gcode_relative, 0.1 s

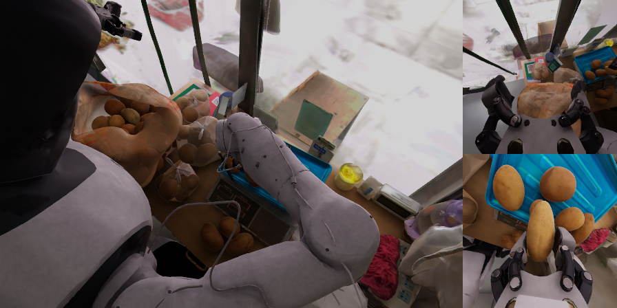R 428 -124 209, 26 -5 -97, 59 -78 19, 49. L 460 350 489, 79 -21 -57, -26 -97 1, 120. Camera 60 -326 958, 42 33 -85, 61 -79 0

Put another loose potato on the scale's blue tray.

T1 G91 G1 X10.1 Y8.5 Z0.1 A-0.1 B0.0 C-0.9 S6.5
